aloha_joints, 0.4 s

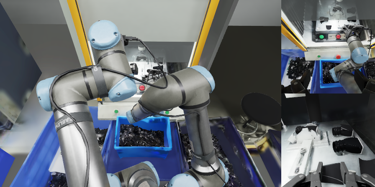R joints -62 -126 -117 35 65 18, 724 -59 16, 91 -3 -41, -7 -99 -7, 40. L joints -68 -56 -104 -84 80 20, 381 104 345, 48 -3 -88, -3 -100 2, 87. Camera -139 20 844, 64 0 -77, 0 -100 1
[-1.191, -0.985, -1.811, -1.474, 1.391, 0.353, 0.99, -1.090, -2.204, -2.047, 0.615, 1.129, 0.308, 0.45]

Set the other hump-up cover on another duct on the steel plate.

[-1.191, -0.985, -1.811, -1.474, 1.391, 0.353, 0.99, -1.090, -2.207, -2.047, 0.621, 1.129, 0.308, 0.00]
